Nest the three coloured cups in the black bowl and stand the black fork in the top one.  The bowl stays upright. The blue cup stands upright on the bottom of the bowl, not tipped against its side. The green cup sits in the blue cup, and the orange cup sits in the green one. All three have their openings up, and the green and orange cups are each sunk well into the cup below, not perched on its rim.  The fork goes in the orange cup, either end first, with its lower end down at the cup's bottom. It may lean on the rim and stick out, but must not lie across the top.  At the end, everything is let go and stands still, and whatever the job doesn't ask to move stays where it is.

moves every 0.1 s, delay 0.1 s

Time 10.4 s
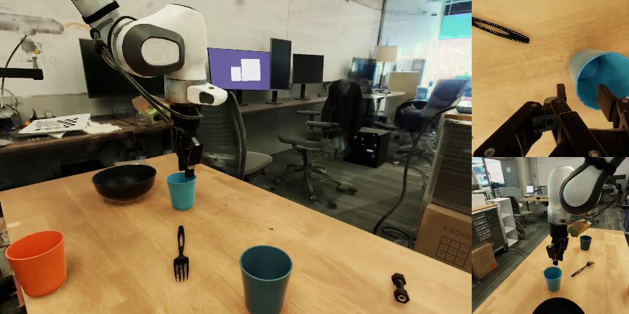C518 R467560405494599509447489584035e405426330

hold
hold
hold
hold
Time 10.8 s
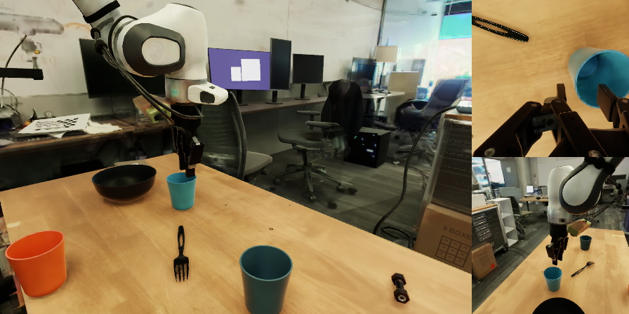C518 R468560405494599510448488584035e405426330

hold
hold
hold
hold
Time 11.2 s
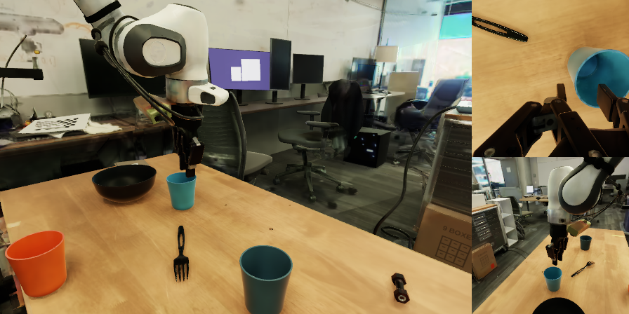C518 R468560405493599510448488584035e406426330

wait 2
R499509501
R498517502
R498524503
R499527504501500500500
R502524505
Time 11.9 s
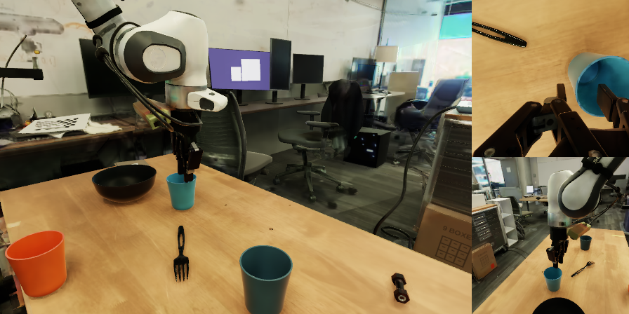C518 R466564405491599509448488584035e407428331

R503520504
R504512504
R504506503
R504501503502500498500
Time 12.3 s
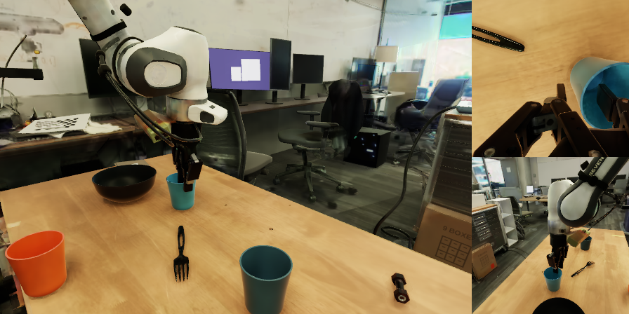C518 R466570406491599509448487584035e409430333

R504500503502500498500
R504499502
R503500502
R502500501
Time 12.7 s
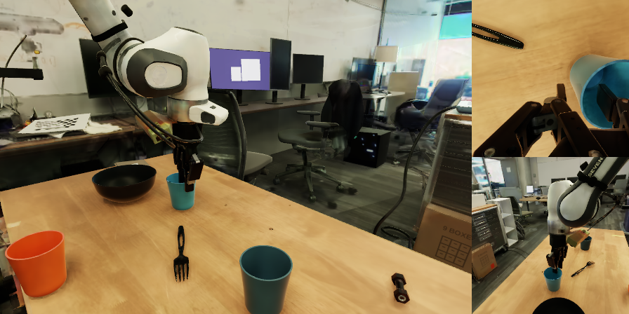C518 R466570406491599510448487584035e409431333

hold
hold
R499501499
R498501498
